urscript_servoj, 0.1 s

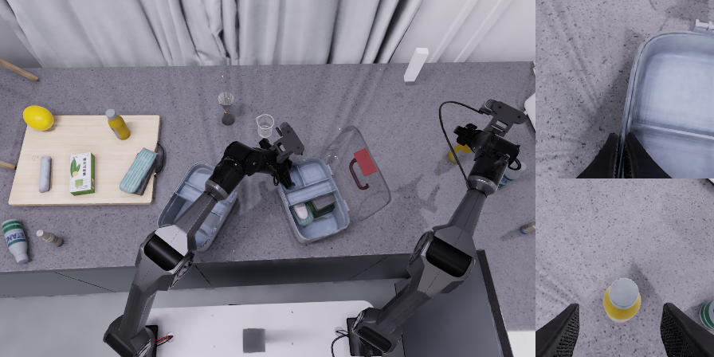R joints -35 115 -114 0 54 0, 451 -596 152, 53 -35 -77, -56 -83 -1, 55. L joints -39 128 -126 -18 59 30, 417 -108 89, 27 -53 -80, -89 -45 0, 5. Camera -1 0 1013, 38 -5 -92, -4 -100 4
servoj([-0.6026, 2.0003, -1.9928, 0.0001, 0.9483, 0.0020]) # right
rq_move(115) # right
servoj([-0.6762, 2.2401, -2.1998, -0.3102, 1.0249, 0.5171]) # left
rq_move(243) # left

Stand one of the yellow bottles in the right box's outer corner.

servoj([-0.6015, 2.0804, -2.0092, -0.0116, 0.8825, 0.0117]) # right
rq_move(114) # right
rq_move(255) # left
